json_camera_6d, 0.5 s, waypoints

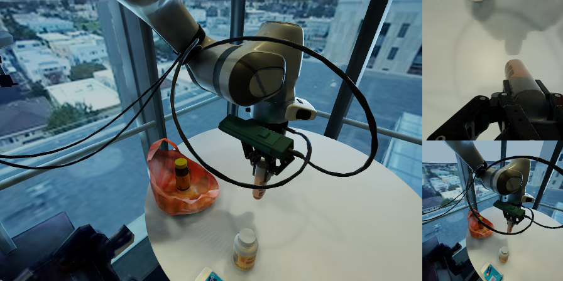R 132 89 540, 1 84 54, -68 -39 62, 33. Camera 516, 0 -85 -53
{"arm": {"position": [0.132, 0.089, 0.540], "rotation": [-0.732, 0.372, -0.571, -0.681, -0.389, 0.621], "gripper": 0.033}}

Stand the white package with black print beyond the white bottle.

{"arm": {"position": [0.188, 0.151, 0.565], "rotation": [-0.648, 0.403, -0.646, -0.762, -0.343, 0.550], "gripper": 0.000}}
